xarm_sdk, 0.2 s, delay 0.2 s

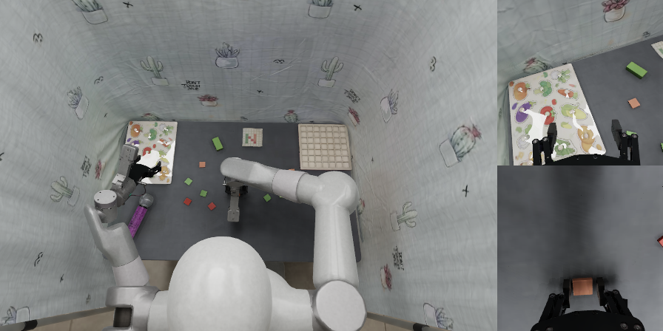R 407 9 13, 0 0 -100, 1 100 0, 32. L 467 322 200, 79 -21 -58, -29 -96 -4, 71. Camera 64 -27 1223, 36 -1 -93, 0 -100 1
right.set_servo_cartesian([406.6, 8.9, 13.5, 179.8, -0.1, 179.4])
right.set_gripper_position(390)
left.set_servo_cartesian([467.4, 321.7, 199.5, -175.7, -54.4, -20.1])
left.set_gripper_position(850)

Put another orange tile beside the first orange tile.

right.set_servo_cartesian([407.1, 6.0, 25.5, 180.0, -0.1, 179.1])
right.set_gripper_position(405)
